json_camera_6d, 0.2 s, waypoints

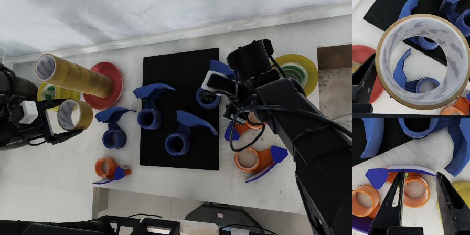R 147 -48 549, -8 -7 99, 41 -91 -3, 34. L -297 -6 607, 87 -29 40, 42 86 -29, 93. Camera 719, -34 -10 -93
{"right": {"position": [0.147, -0.048, 0.549], "rotation": [-0.906, -0.410, -0.102, 0.415, -0.909, -0.030], "gripper": 0.034}, "left": {"position": [-0.297, -0.006, 0.607], "rotation": [0.261, -0.421, -0.869, 0.424, 0.859, -0.288], "gripper": 0.093}}

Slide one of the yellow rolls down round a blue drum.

{"right": {"position": [0.203, -0.074, 0.506], "rotation": [-0.889, -0.442, -0.123, 0.451, -0.890, -0.063], "gripper": 0.045}, "left": {"position": [-0.330, -0.044, 0.575], "rotation": [0.193, -0.504, -0.842, 0.562, 0.760, -0.326], "gripper": 0.052}}
